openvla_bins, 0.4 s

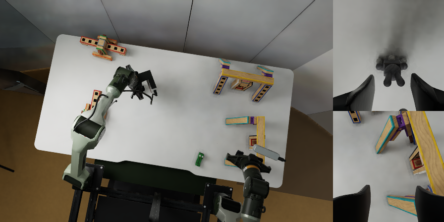R 308 166 1042, 13 -33 94, 95 31 -2, 49. L -129 -120 1251, 12 6 99, 38 92 -10, 47. Camera 1295, 0 -11 -99

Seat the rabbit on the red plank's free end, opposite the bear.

128 128 128 128 128 128 129 129 129 137 128 128 128 122
